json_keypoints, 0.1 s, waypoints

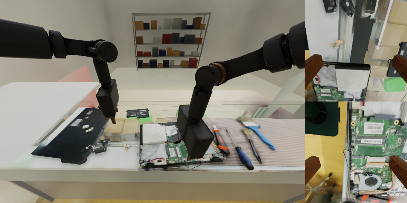R 450 -121 120, 0 0 -100, 99 12 0, 72. L 587 177 161, 0 0 -100, 99 15 0, 72. Base. Camera 224 0 485, 83 0 -57, 0 -100 -1
{"right": {"points": [449.3, -120.9, 240.4, 404.2, -126.0, 120.2, 495.6, -115.2, 120.7]}, "left": {"points": [586.2, 176.8, 280.7, 632.0, 183.9, 160.9, 541.3, 169.9, 160.5]}, "base": [0.0, 0.0, 0.000]}

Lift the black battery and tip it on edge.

{"right": {"points": [449.5, -121.0, 240.5, 404.2, -126.0, 120.3, 495.6, -115.4, 120.6]}, "left": {"points": [585.5, 175.6, 280.8, 631.2, 182.7, 160.9, 540.3, 169.6, 160.7]}, "base": [10.0, 0.4, -0.002]}
